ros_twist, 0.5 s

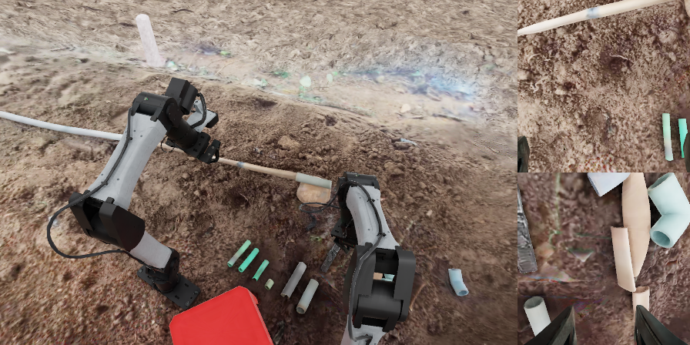R 318 -169 497, -4 -31 -95, -5 -95 31, 40. L 278 313 670, 45 1 -89, 2 -100 -1, 98. Camera -143 -142 1254, 56 35 -75, 53 -85 0

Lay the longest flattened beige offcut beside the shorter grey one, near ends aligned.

right_twist: {linear: {x: 0.048, y: -0.067, z: -0.013}, angular: {x: -0.05, y: 0.00, z: -0.01}}
right_gripper: {position: 0.041}
left_twist: {linear: {x: 0.000, y: 0.000, z: 0.000}, angular: {x: 0.00, y: 0.00, z: 0.00}}
left_gripper: {position: 0.098}
